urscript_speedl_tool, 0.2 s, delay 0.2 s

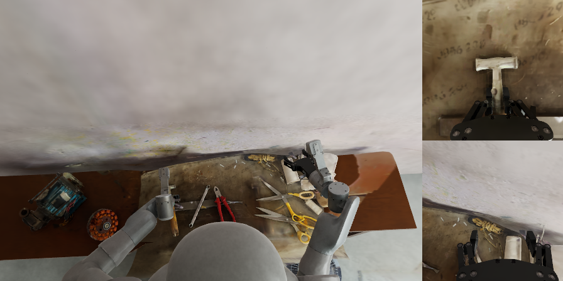R 316 1059 418, -28 57 77, 94 1 33, 69. L -187 1334 331, -6 93 37, 99 1 15, 15. Camera 1352, 0 91 42, 100 0 0

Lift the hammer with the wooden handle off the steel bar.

speedl(in_tool([0.000, 0.000, 0.000, 0.00, 0.00, 0.00]), a=5) # right
rq_move(0) # right
speedl(in_tool([0.057, -0.008, -0.153, 0.01, -0.02, 0.00]), a=5) # left
rq_move(255) # left
